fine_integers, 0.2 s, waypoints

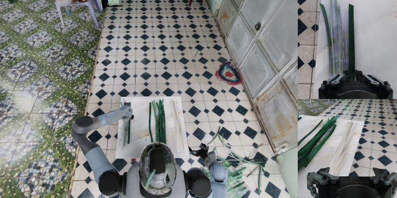R 293 -333 126, 77 21 -60, 25 -97 -2, 103. L 570 181 20, 25 0 -97, 0 -100 0, 15. Camera -99 38 1385, 54 -2 -84, -3 -100 1
29308,-33273,12575,-26775,-3251,-13286,10340,56998,18097,2036,31157,30,3995,1530

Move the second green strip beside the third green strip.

29308,-33273,12575,-26775,-3251,-13286,10340,57010,17598,2859,31093,8,3982,887
